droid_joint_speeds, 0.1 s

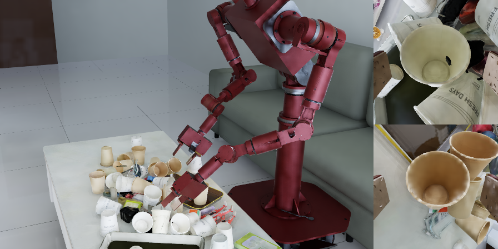R joints -72 110 69 -83 -57 39 -38, 333 -105 101, 63 -7 -77, 76 -15 63, 74. L joints 32 87 -56 -54 18 26 10, 527 310 118, 72 -13 -68, -63 -53 -57, 73. Camera 964 1673 955, -33 -88 -34, -94 35 0

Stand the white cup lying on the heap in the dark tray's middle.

[0.00, 0.00, 0.00, 0.00, 0.00, 0.00, 0.00, 0.01, -0.13, 0.08, -0.03, 0.32, 0.03, -0.18, -0.02, 0.00]
